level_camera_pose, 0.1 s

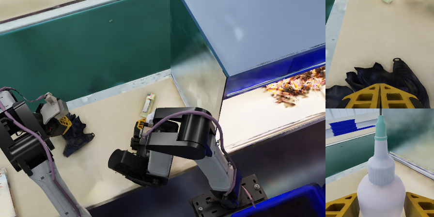R -30 1008 548, 16 7 98, 98 12 -17, 44. L -290 1018 550, 75 61 27, 38 -5 -92, 0. Camera 1075, 0 86 51, 100 0 0
R492752387516507598598512483044 L428754388575561527538495408000

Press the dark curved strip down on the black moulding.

R492752387516506598598513483034 L427755388
